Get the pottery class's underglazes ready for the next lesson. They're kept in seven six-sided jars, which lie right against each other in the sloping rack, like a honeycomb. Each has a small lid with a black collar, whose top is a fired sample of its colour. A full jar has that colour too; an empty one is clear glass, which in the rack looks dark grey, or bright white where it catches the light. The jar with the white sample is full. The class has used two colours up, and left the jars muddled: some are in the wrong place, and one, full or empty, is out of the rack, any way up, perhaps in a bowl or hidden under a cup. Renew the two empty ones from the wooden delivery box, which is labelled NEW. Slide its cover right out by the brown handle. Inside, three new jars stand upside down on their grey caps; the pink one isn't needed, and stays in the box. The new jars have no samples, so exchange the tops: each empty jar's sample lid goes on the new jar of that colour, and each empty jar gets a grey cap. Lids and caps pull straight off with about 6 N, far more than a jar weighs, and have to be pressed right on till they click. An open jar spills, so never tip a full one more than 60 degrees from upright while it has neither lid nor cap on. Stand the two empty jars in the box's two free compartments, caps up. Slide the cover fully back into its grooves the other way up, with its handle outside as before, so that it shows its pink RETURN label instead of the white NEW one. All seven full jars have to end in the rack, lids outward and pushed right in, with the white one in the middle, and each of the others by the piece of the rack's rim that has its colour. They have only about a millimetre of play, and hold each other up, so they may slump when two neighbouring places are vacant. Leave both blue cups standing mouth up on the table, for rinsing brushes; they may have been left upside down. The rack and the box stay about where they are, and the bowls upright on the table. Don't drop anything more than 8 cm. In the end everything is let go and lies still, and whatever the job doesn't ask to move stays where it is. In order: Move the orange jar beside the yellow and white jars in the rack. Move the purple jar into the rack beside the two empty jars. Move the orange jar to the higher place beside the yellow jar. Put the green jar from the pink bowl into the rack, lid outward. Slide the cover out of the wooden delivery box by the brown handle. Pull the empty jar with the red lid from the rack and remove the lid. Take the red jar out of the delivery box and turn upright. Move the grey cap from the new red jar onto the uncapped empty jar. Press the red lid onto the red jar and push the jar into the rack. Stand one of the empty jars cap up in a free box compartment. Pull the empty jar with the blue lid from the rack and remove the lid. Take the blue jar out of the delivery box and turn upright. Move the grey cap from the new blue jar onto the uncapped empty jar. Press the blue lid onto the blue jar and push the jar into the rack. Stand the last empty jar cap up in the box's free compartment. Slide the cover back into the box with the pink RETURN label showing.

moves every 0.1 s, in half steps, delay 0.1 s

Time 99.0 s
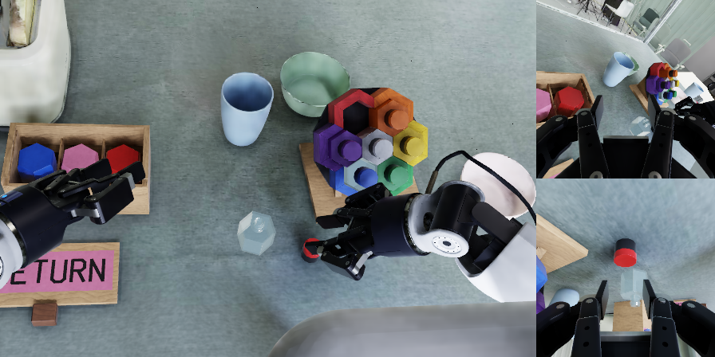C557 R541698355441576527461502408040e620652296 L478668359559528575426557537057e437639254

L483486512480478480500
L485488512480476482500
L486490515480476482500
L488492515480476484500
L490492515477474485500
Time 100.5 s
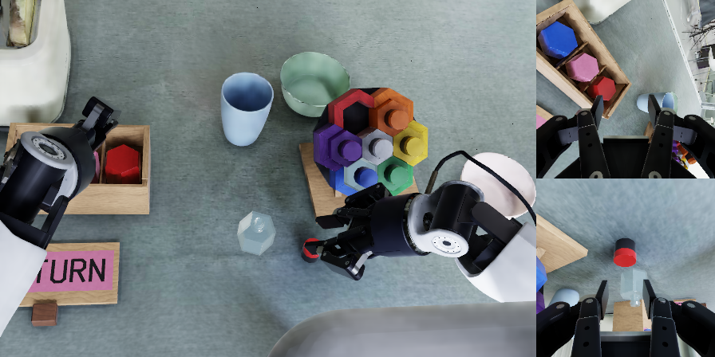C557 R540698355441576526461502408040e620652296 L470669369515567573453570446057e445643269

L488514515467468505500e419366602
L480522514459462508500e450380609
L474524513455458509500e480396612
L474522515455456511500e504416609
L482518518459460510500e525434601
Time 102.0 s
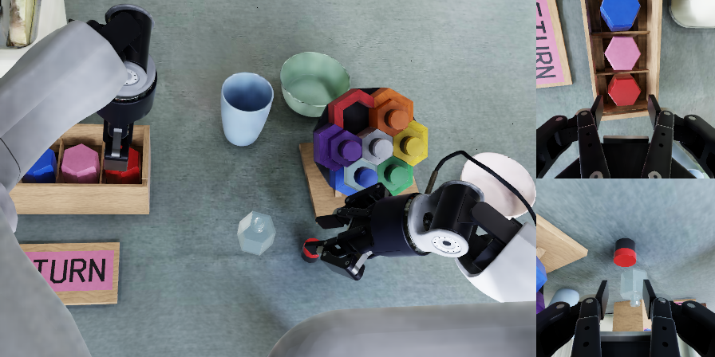C557 R540698355441576526461502408040e620652296 L473686377490599512505512401057e456613314

L502504504
L502508502
L502510502e507480513
L502510502e508476515
L493502507500500502500
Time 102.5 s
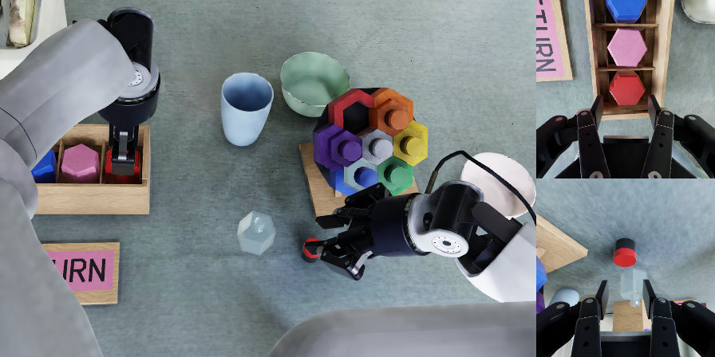C557 R540698355441576526461502408040e620652296 L473688377490599510507511401057e459611316

L500504504
hold
Le504492504
Le504490504
L500496504
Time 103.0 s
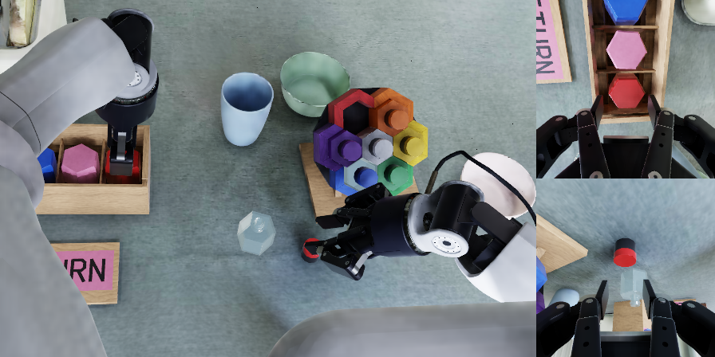C557 R540698355441576526461502408040e620652296 L473689377490599509507510401057e459610318

hold
hold
hold
hold
hold
hold
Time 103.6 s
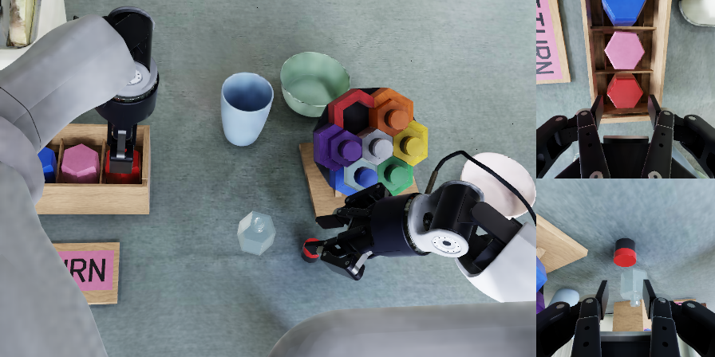C557 R540698355441576526461502408040e620652296 L473689378490599510507511401057e460609318

hold
L498504502
L498508504500498502500
L496512502
L498514500
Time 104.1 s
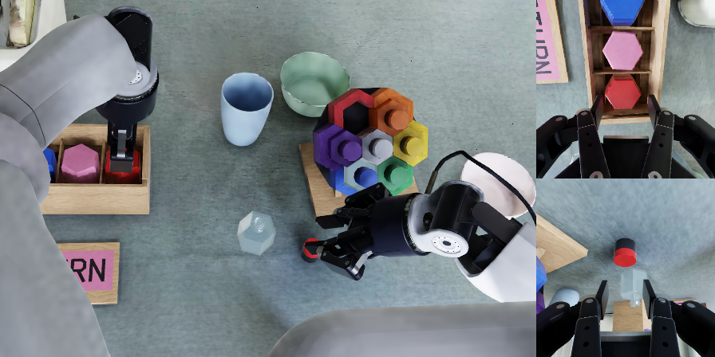C557 R540698355441576526461502408040e620652296 L473690378489599510508511401057e461609319

L498514500e511490507
L500508498e509484509
L496502504
L498508502
L498514500
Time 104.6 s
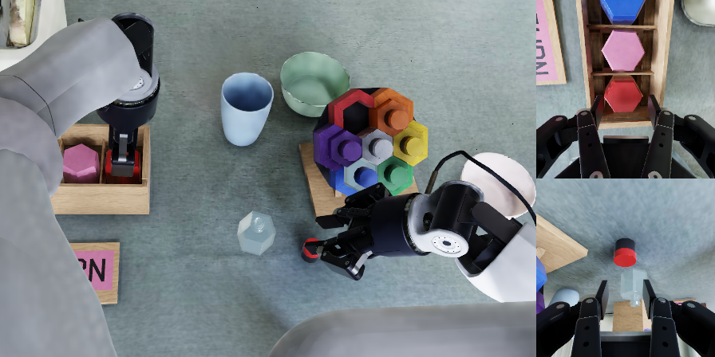C557 R540698355441576526461502408040e620652296 L473692379489599510508511401057e463608320

L498510498
L498510500
L498512500e513494507
L498514498e513494507
L496504504
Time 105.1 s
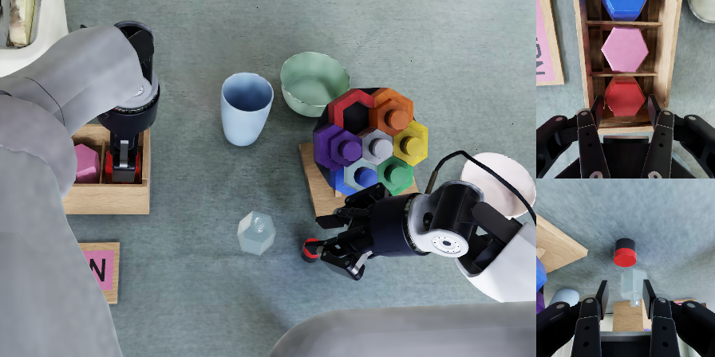C557 R540698355441576526461502408040e620652296 L473695378490599509508510401057e465609320

L498506502
L500510500
L498514500
L498510498
L498508498
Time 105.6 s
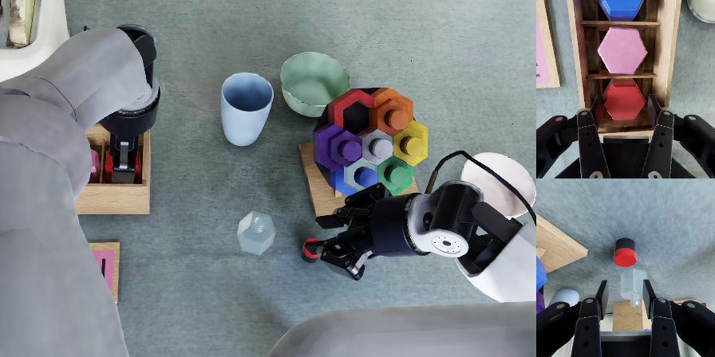C557 R540698355441576526461502408040e620652296 L473697379490599510508511401057e468609321

L498510500e513498505
L498514500e519500506
L496506502
hold
hold
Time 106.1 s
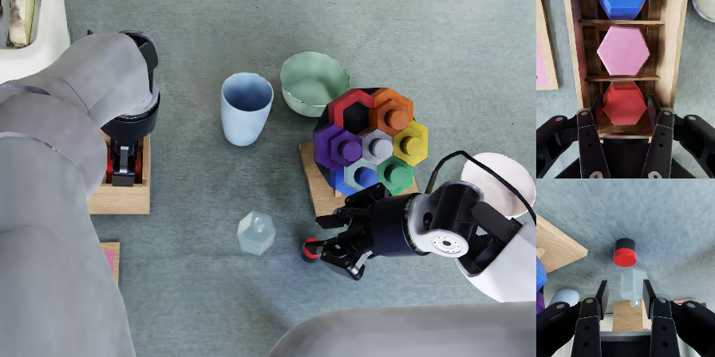C557 R540698355441576526461502408041e620652296 L473699379489599510508511401057e470609322

hold
hold
R502488502506496499500 L500500500500500500460
R502478504514490498500 L498500500500500500460
R509462507523484496500 L498476498500500500460
R515452510526480497500 L498452496500500500460
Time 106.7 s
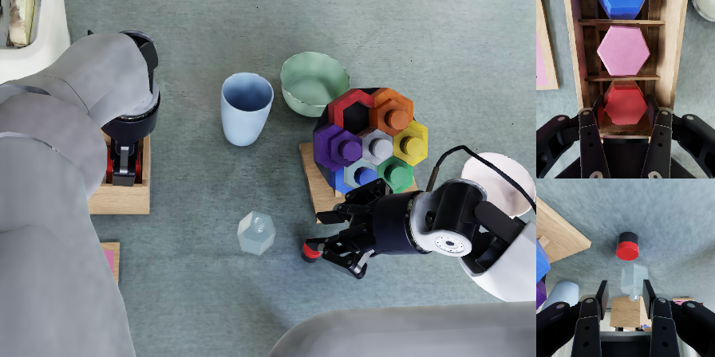C557 R540695356440575529466508406041e622651297 L473698379489599509508510401054e469608322

R519448514530480497500 L498434500500500498460
R521450514533480495500 L498430500
R521450510531478495500 L498420498
R519448510531478495500 L498410496
R519448514533478495500 L512424501511500487490
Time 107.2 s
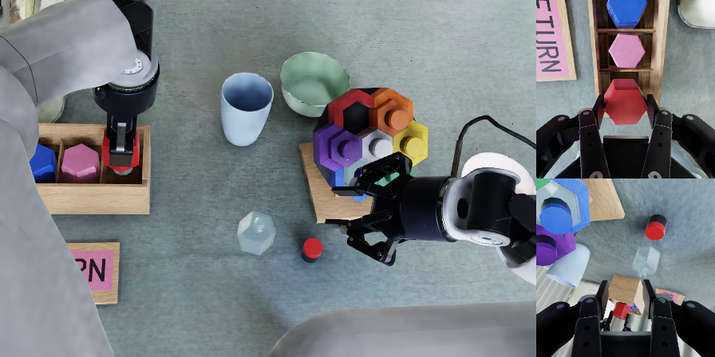C557 R544682359435567536484534407041e631646299 L473682377490599508508509401054e458598320

R517450512531478495500 L526444505521502476490
R517452512531480495500e526480505 L532460499523502470490
R515450512531478495500e526480503 L538464498523502470490e447480466
R513450511530478497500 L541470496523502470490e453488467
R513450513532480497500 L541470496523504470490
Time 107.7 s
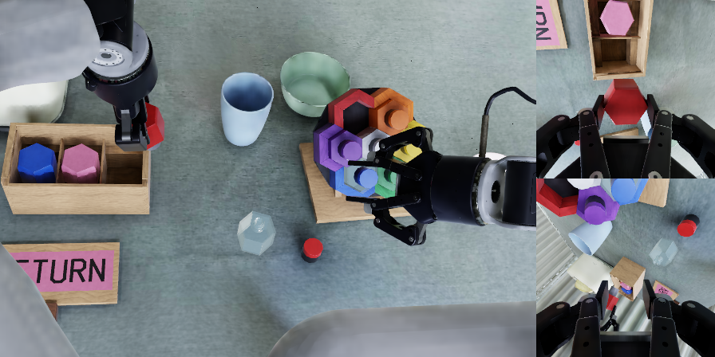C557 R547669361429558540503559419041e638640300 L482670377512596526510525404054e445590313

R511452511533480495500 L539474494522504468490
R509454509531478495500 L539478492522504468490
R507454509531478495500 L537480492521502470490
R507454509531480495500 L537480490521502470490
R501454508531480495500 L535480490521502470490
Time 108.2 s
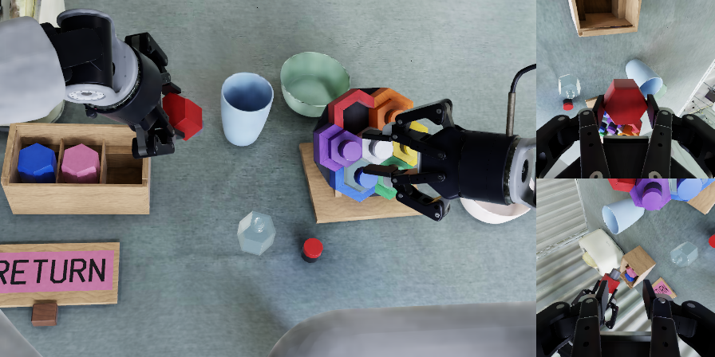C557 R549657364423549541519579441041e644634303 L493663376538582544516541410054e436592305

R501456510531480495500 L533482490519504470490
R497456508530478497500 L531484489521504470490
R497456508532478497500 L531484489521502470490e481540468
R495458508533480495500 L528486487519502470490e485542468
R495462508531480495500 L526488487520502468490
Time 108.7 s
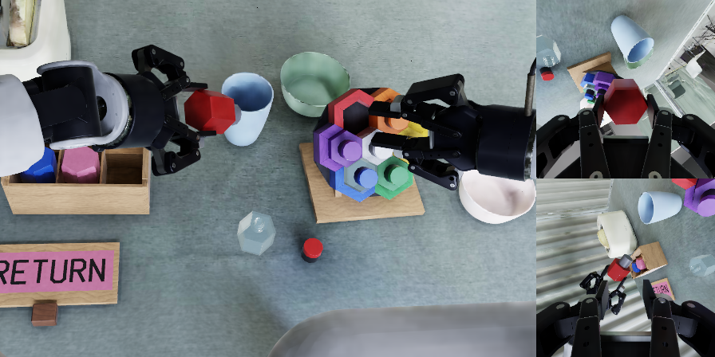C557 R548645365416539538530591471041e646627307 L502658374559558556526553419054e431599297

R489462507531478495500 L522488484522504468490
R489462507531480495500 L522486484521504470490
R487462507530480497500 L518488486521502470490
R485464506530478497500 L518486486521502470490
R481466504531478495500 L516490486519502470490
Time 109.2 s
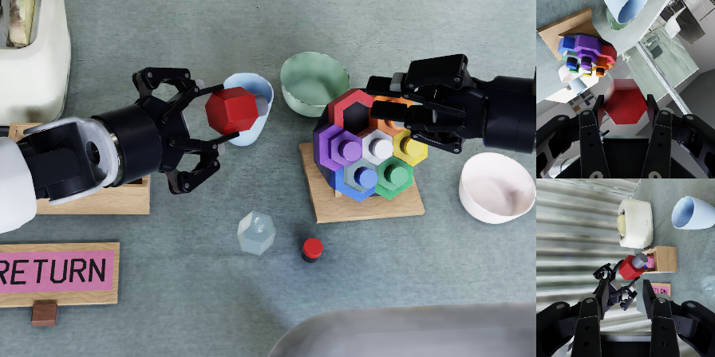C557 R544635367410533530535594503041e646623311 L508653371573527563540559430054e429607292

R477466504531480495500e484496518 L516488484519504470490
R476468501530480497500e482498520 L512488483521504470490
R474466501530478499500 L510488485521502470490
R472472501530478497500 L508488485521502470490
R470474501532478497500 L506488483521504470490
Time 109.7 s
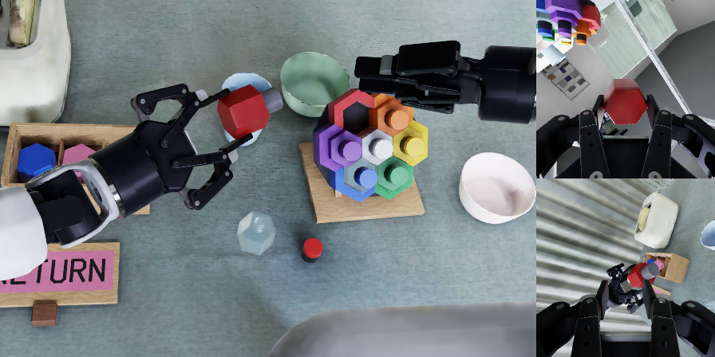C557 R539628367406528521534587535041e643620317 L510648367577493563554559440054e432617289

R466476498530478497500 L502486482521504470490e524554484
R464478498530478497500 L502486484521502470490e528554485
R462482496530478497500 L500488482519502470490
R460488494531480495500 L498486482519502470490
R458492494531478495500 L496482481522502468490
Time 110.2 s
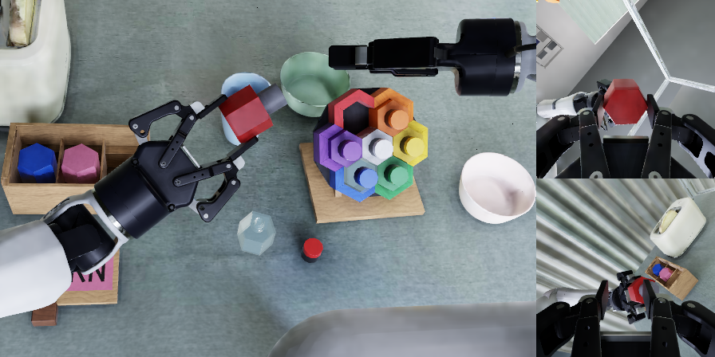C557 R530622366404526510527572564041e636618323 L511643362573460556568554450054e438628287

R459496492528478497500 L498482482521502470490
R474498495518488500500e475506511 L499490490512502483490
R479502494514490500500 L499490492507502487490
R481506494514490498500 L499486492510502485490
R479506494514490498500 L501490490509502487490
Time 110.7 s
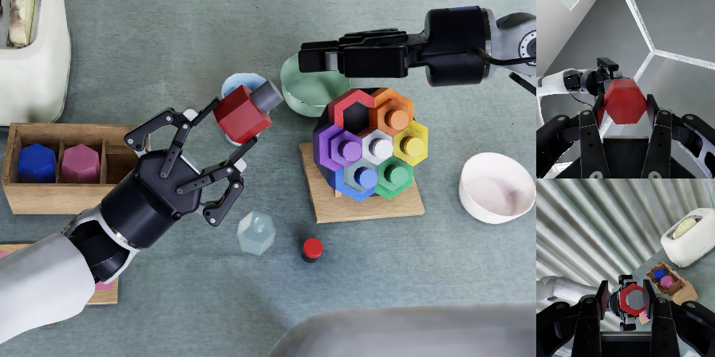C557 R522622365404527502518557580041e629618327 L510639358564440548577546455054e444635287

R485504494510492499500 L501492494507500489490
R488506495506496499500 L500494496505500492490
R492508497 L502496498
R492508495 L500496498502500496490
R492508495502498500500 L500496498e509512493
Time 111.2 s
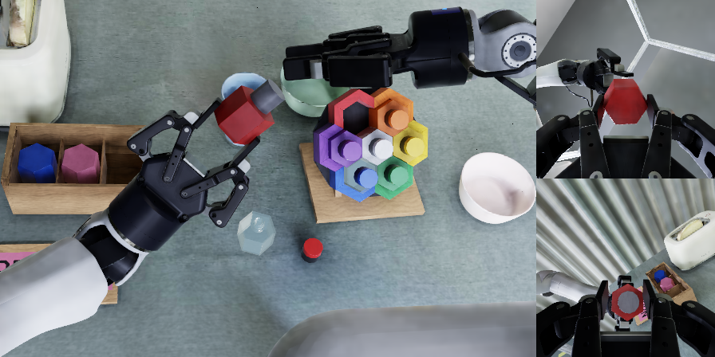C557 R519623364404528500515551584041e626619328 L510638357560434544579543457054e447637287

R492510495 L500498498502500496490
R494508495 L500500498
R496506496 L500498498
R498504498
hold
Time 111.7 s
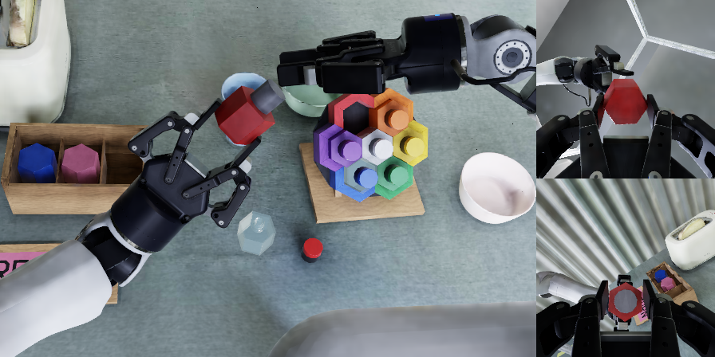C557 R518625363404528499514551585041e626620328 L510637357559432543580542457054e448639286

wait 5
R500504496500502504500
R499508494499504508500
R501514492497506510500
R503514494497508510500
R499514494497506506500
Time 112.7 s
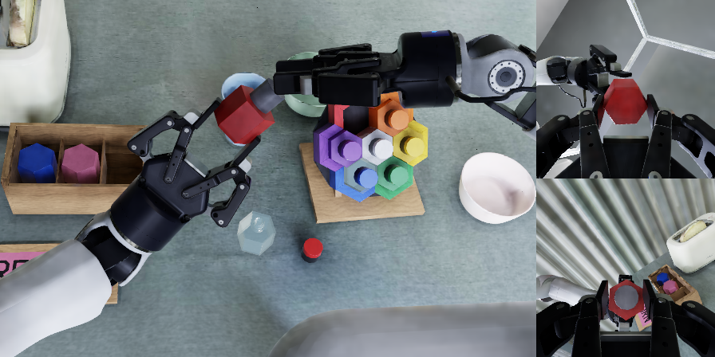C557 R517627361403522502514552584041e626623326 L510637357559432543580542457054e448639286

R495516491500504504500
R489516491
R485518490
R490508495498500500460
R496504498498500500460
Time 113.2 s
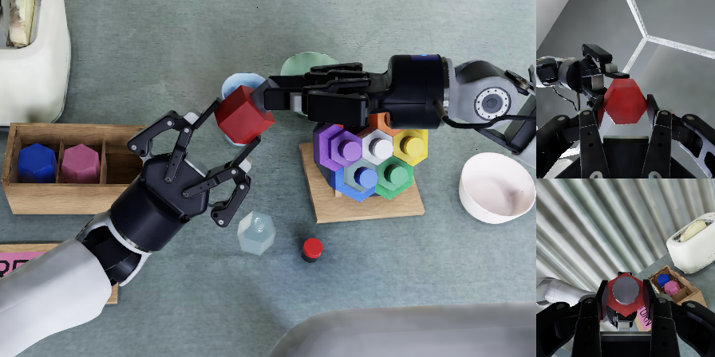C557 R515631360402520504514553583034e626626324 L510637357559432543580542457054e448639286

R500500500500500500472
R500500500500500500473
R500500500500500500473
R500500500500500500473
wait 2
R506494503
R512488505
R519480510
R525472515
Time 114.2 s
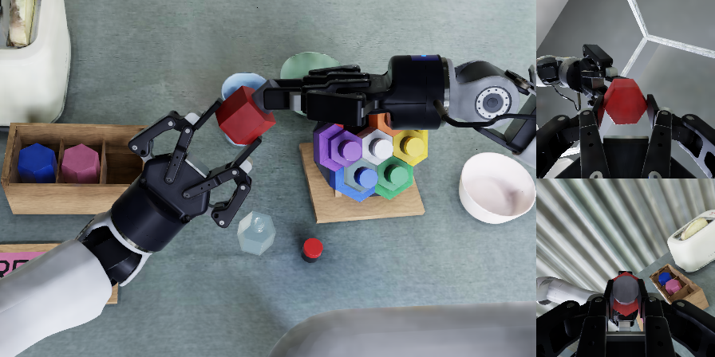C557 R516630360402520503514554583028e626626324 L510637356559432543580542457054e448639286

R526472517 L498502502
R525476513
R515484510
R508492505
R504496502
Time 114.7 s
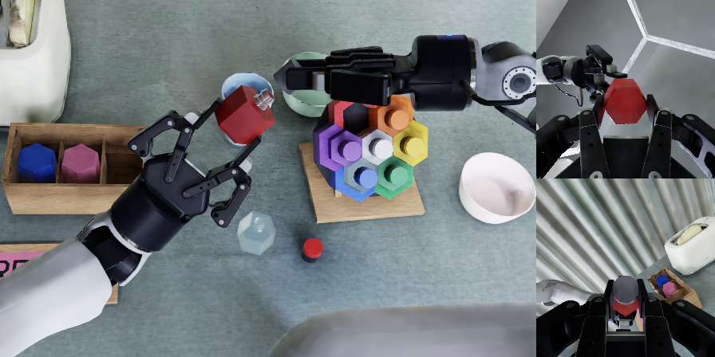C557 R520625362402520504515554583028e630623324 L510637357559432543580542457054e448639286

R502496502
R502496502
R502498502
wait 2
R524514501
R546532501
R560544504503500494490
R562544505505500488490
R556538502505500488490
